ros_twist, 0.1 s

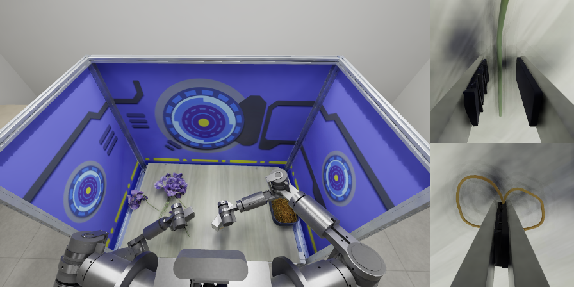R 342 -32 40, 0 0 -100, -83 56 0, 0. L 324 220 29, 0 0 -100, 57 -82 0, 23. Camera -90 -21 1312, 67 3 -75, 3 -100 -2

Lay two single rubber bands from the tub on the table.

right_twist: {linear: {x: 0.000, y: -0.001, z: -0.047}, angular: {x: 0.00, y: 0.00, z: 0.00}}
right_gripper: {position: 0.000}
left_twist: {linear: {x: 0.003, y: -0.003, z: -0.031}, angular: {x: 0.00, y: 0.00, z: 0.00}}
left_gripper: {position: 0.021}
